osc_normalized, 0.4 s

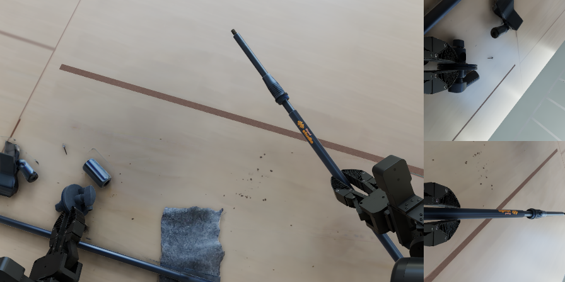R 444 -272 91, 47 47 -75, 71 -70 1, 20. L 256 265 49, 89 17 -43, 38 -79 49, 10. Camera 178 -55 1007, 30 7 -95, 22 -98 0

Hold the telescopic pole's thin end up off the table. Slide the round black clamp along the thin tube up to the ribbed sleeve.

[0.000, 0.000, 0.000, 0.000, 0.000, 0.000, 1.00, 0.072, -0.018, 0.102, 0.086, 0.020, -0.065, 1.00]
